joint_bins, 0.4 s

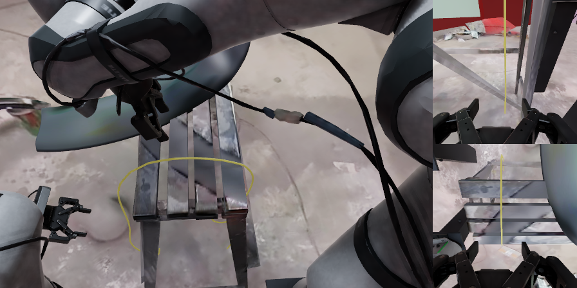R joints 25 -1 27 -119 -14 101 -33, 332 48 1102, 3 -37 -93, 100 0 3, 80. L joints 78 78 -28 -111 -3 131 149, 338 345 628, 0 -89 -46, -100 0 -1, 80. Camera -128 -18 1605, 62 -7 -78, -7 -100 3

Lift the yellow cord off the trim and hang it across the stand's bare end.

128 128 128 127 128 128 129 228 129 130 128 129 130 128 127 229
